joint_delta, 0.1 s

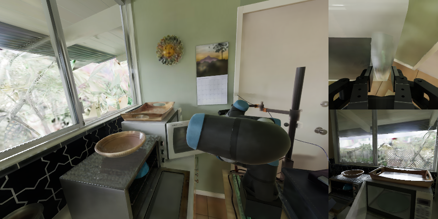R joints -287 -144 155 -128 -62 -43, 170 -291 203, 32 -52 -79, -84 -54 1, 27. Camera 228 660 597, 37 -90 -22, -93 -37 -7

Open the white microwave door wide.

R496500499502510495518
